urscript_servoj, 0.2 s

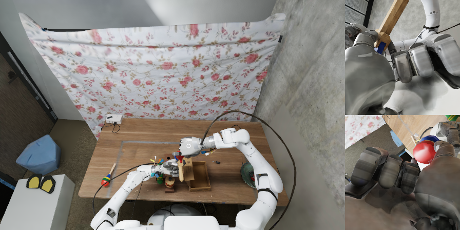R joints 3 -48 -32 -115 -5 53 52, 402 12 452, 39 26 -89, -10 -94 -32, 44, tips -61 -136 235, -59 -192 236, -29 -144 135, -8 -146 131, 11 -151 124. L joints 44 44 30 -105 -84 25 -56, 356 19 418, -59 -30 75, 13 -95 -29, 20, tips -65 151 222, -66 180 222, -32 151 125, -12 153 123, 9 160 116. Camera -103 62 1332, 67 0 -75, 0 -100 0
servoj([0.0568, -0.8323, -0.5573, -2.0044, -0.0812, 0.9233, 0.9147]) # right
rq_move(138) # right
set_thumb([-0.061, -0.136, 0.235]) # right
set_index([-0.059, -0.192, 0.236]) # right
set_middle([-0.029, -0.144, 0.135]) # right
set_ring([-0.008, -0.146, 0.131]) # right
set_little([0.011, -0.151, 0.124]) # right
servoj([0.7703, 0.7617, 0.5272, -1.8278, -1.4596, 0.4424, -0.9765]) # left
rq_move(202) # left
set_thumb([-0.065, 0.151, 0.222]) # left
set_index([-0.066, 0.180, 0.222]) # left
set_middle([-0.032, 0.151, 0.125]) # left
set_ring([-0.012, 0.153, 0.123]) # left
set_little([0.009, 0.160, 0.116]) # left

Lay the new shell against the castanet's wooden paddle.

servoj([0.0550, -0.8323, -0.5584, -2.0047, -0.0823, 0.9240, 0.9142]) # right
rq_move(119) # right
set_thumb([-0.062, -0.136, 0.235]) # right
rq_move(255) # left
set_thumb([-0.066, 0.151, 0.222]) # left
